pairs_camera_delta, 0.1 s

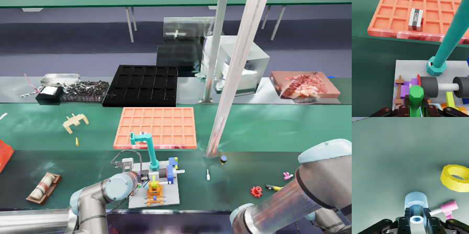R 663 333 978, 12 13 98, -98 -16 14, 23. L -186 285 880, -3 22 97, 100 -9 5, 20. Camera 974, 0 -68 -73

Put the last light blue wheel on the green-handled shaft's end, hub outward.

R: position x=-2 y=-4 z=-4 rotation rx=+0.0 ry=+0.0 rz=-0.1 grip=-23 | L: grip=-20
